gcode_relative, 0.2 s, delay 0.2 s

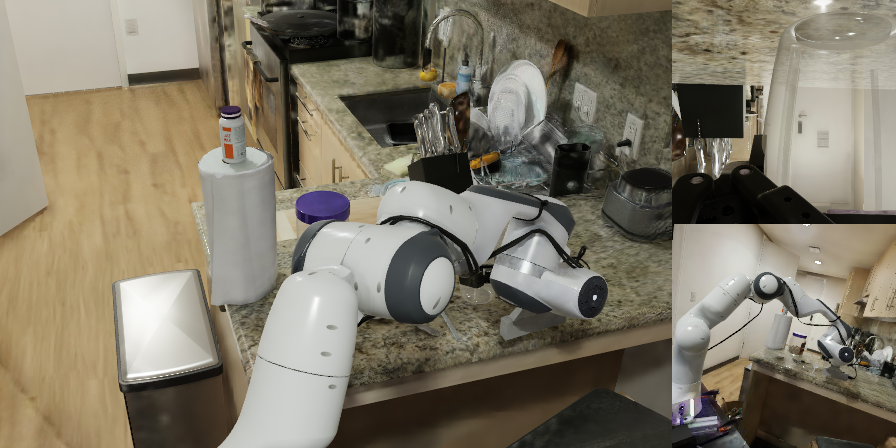R 753 -209 86, 75 53 -39, -58 81 0, 81. Camera -545 -202 912, 85 19 -50, 21 -98 0

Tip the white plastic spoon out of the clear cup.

G91 G1 X0.1 Y-0.2 Z-4.2 A0.0 B0.0 C0.0 S41.2
